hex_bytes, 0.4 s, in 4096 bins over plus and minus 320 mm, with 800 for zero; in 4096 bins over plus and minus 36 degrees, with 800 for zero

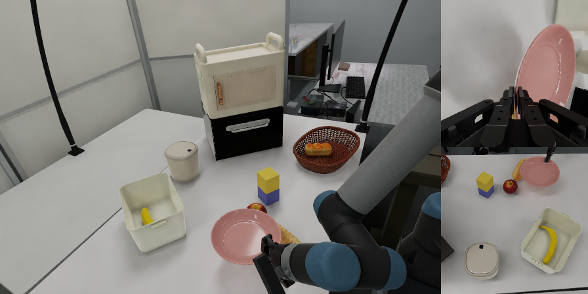R 57 640 450, -33 73 59, -37 -68 64, 5. Camera 758, -5 53 85, 100 10 0

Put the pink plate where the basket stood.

94B5FF82B7F8975670FFF
